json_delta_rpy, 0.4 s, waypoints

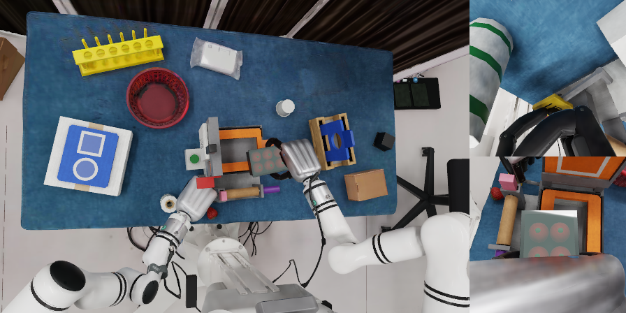R 393 -55 146, -6 50 -86, 98 20 5, 69, tips -14 86 132, -28 142 148, -26 72 85, -38 80 64, -56 81 57. L 278 124 43, -32 -38 -87, 77 -63 -1, 0, tips 18 100 101, 46 110 131, 41 79 83, 54 82 67, 68 86 54. Camera 348 258 949, 6 -25 -97, 0 -97 25

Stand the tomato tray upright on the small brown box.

{"right": {"position": {"x": -52.1, "y": -126.4, "z": -5.9}, "rotation": {"roll": 2.0, "pitch": -2.1, "yaw": -1.2}, "grip": 0.46, "thumb": {"thumb_x": 0.0, "thumb_y": -0.1, "thumb_z": 0.1}, "index": {"index_x": 0.0, "index_y": -0.2, "index_z": 0.0}}, "left": {"position": {"x": -25.8, "y": 22.5, "z": 63.1}, "rotation": {"roll": 7.9, "pitch": -15.4, "yaw": -3.9}, "thumb": {"thumb_x": 0.1, "thumb_y": 0.0, "thumb_z": 0.2}, "index": {"index_x": -0.1, "index_y": -0.4, "index_z": -0.2}}}
